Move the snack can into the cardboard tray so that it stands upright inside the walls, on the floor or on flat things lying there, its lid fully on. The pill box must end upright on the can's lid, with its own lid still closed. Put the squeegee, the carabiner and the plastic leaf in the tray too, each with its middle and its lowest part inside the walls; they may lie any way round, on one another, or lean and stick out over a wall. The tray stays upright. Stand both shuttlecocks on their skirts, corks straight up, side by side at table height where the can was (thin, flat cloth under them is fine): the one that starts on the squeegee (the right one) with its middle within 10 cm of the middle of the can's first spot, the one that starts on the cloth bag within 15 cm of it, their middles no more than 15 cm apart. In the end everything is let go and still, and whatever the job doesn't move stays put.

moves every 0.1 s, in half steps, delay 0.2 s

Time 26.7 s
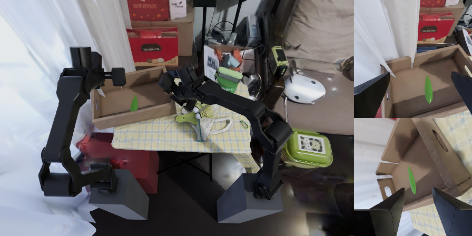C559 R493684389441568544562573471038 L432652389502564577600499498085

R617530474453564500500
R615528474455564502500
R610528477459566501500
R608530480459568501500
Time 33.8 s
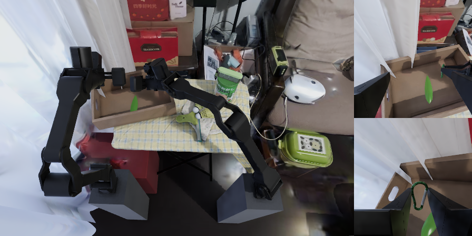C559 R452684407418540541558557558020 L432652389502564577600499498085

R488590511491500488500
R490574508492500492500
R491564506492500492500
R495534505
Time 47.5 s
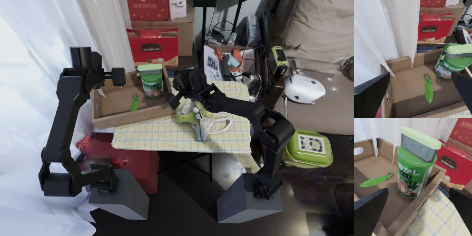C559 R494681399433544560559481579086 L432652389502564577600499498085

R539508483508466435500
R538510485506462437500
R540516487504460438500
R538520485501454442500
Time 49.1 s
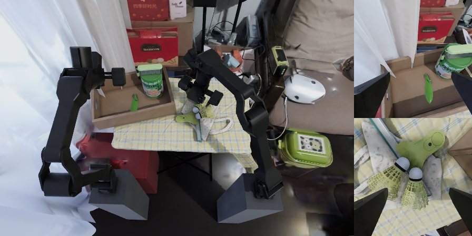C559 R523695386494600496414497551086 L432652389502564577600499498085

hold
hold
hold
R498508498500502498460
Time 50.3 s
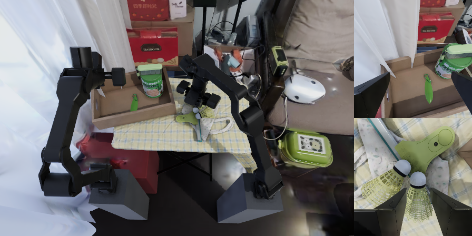C559 R522702385500600494415503552032 L432652389502564577600499498085

R500538500
R500522500
R500508500
hold
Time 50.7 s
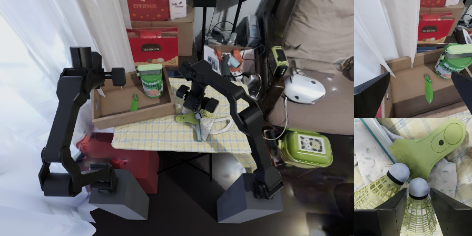C559 R522709385501600494415504553032 L432652389502564577600499498085

hold
hold
hold
hold
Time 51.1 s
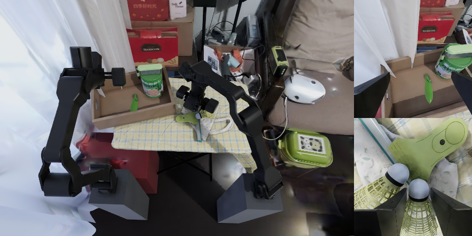C559 R522710385502600494415504553032 L432652389502564577600499498085

R502502500500500500487
R502506502500500500487
R502506500500500500494
R500502500500500500495
R502474500500500500495
R503446503500502502505
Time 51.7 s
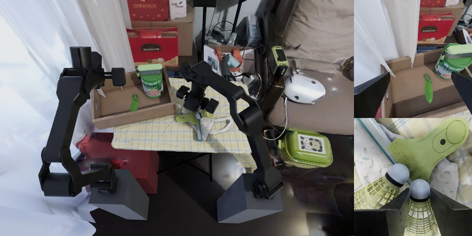C559 R522710385501600494415504553024 L432652389502564577600499498085

R517434513512526510500
R533436521522550517500
R542458530529564526500
R543480529529564528500
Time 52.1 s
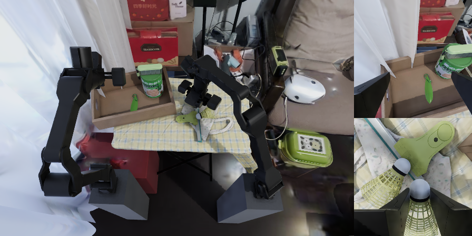C559 R524700386498600500421498562024 L432652389502564577600499498085

R543494527527564531500
R543494529526562533500
R543496527524562535500
R545496527525560537500
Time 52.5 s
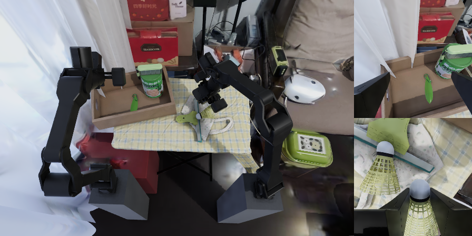C559 R532696392484596524459471587024 L432652389502564577600499498085

R545496527523558540500
R543496527524556542500
R545496527523556546500
R547496528523554548500
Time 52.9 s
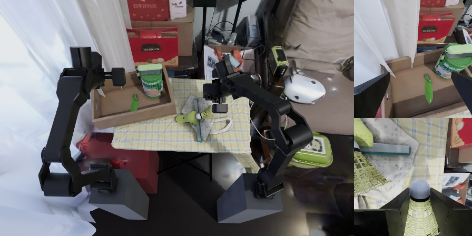C559 R541695398477584549507451587024 L432652389502564577600499498085

R545496529524550552500
R547496528524548552500
R547494526527544555500
R547494526527542555500
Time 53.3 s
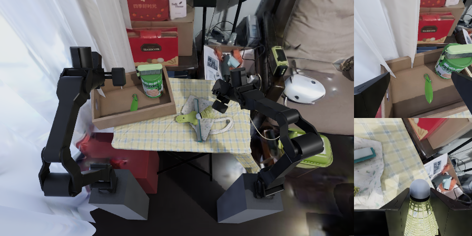C559 R551694404475565572554448566024 L432652389502564577600499498085

R549496528527538557500
R547498528528536559500
R547510526530530561500
R549514526531528563500
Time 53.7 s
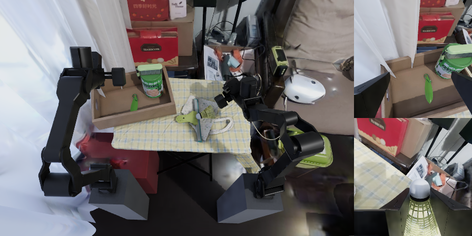C559 R560693410479540589587466536024 L432652389502564577600499498085

R539540520523518548500
R525560513517512531500
R511554504507504513500
R502532500
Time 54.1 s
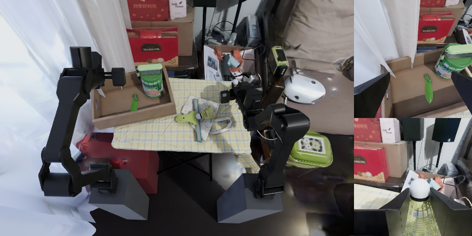C559 R569698415485515598599497515024 L432652389502564577600499498085

R500516500
R500504500
R502504500
R498506498
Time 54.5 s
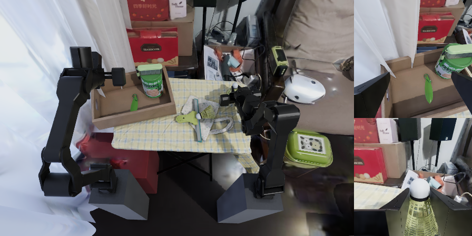C559 R570703415487512598599499514024 L432652389502564577600499498085

R498506500
R500504500
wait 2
R500502498500500500520
R502502500500500500520
R502502500500500500512
hold
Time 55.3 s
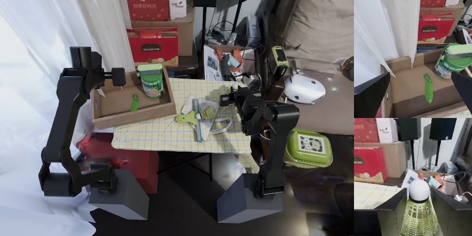C559 R570704415487513598599499514039 L432652389502564577600499498085

hold
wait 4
R502474489
R503450477
R497420458492498494500
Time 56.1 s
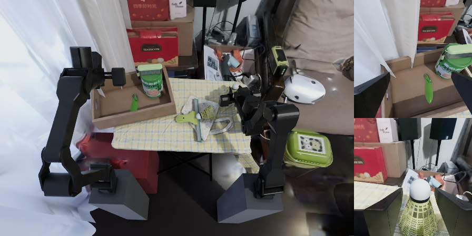C559 R570703415486513598599500514044 L432652389502564577600499498085

R488400447487496489500
R463424447471490470500
R444460453457482454500
R435480457453476447500
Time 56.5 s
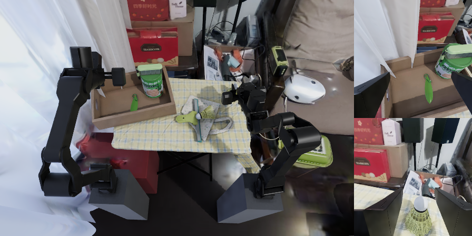C559 R568687407485521597598494517044 L432652389502564577600499498085

R439494458453472447500
R442502460457470446500
R442504460459466448500
R444506461461464447500
